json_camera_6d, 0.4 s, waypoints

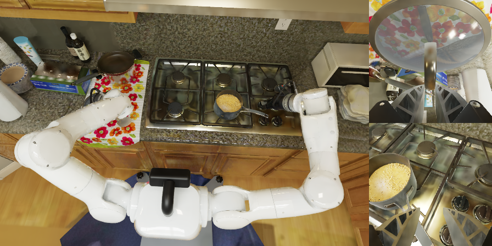R 403 -109 1054, -27 -14 95, 92 -34 21, 29. L -447 -117 1058, -61 -14 78, -62 69 -37, 12. Camera 1087, 1 -46 -89
{"right": {"position": [0.403, -0.109, 1.054], "rotation": [-0.298, -0.929, -0.217, 0.916, -0.343, 0.207], "gripper": 0.029}, "left": {"position": [-0.447, -0.117, 1.058], "rotation": [0.487, 0.712, 0.506, -0.624, 0.689, -0.369], "gripper": 0.012}}

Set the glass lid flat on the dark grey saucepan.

{"right": {"position": [0.431, -0.101, 1.039], "rotation": [-0.349, -0.908, -0.232, 0.890, -0.398, 0.221], "gripper": 0.030}, "left": {"position": [-0.317, -0.130, 1.055], "rotation": [0.327, 0.838, 0.437, -0.856, 0.458, -0.240], "gripper": 0.000}}
